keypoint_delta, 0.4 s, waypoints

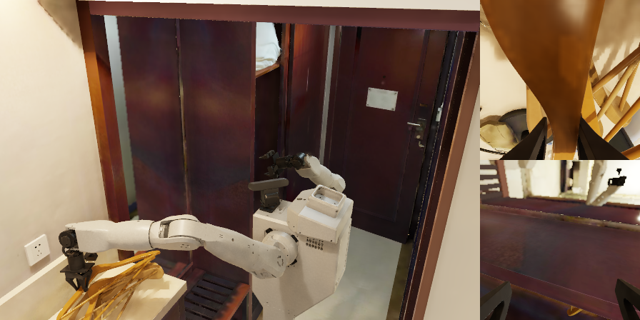R 123 888 1936, -82 36 45, -34 -93 13, 89. L -589 1053 1196, 10 98 -19, 98 -13 -17, 25. Base. Head -43 18. Camera 1196, 0 40 91, 100 0 0

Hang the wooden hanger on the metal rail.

L529463496461506510509497501 B500500501
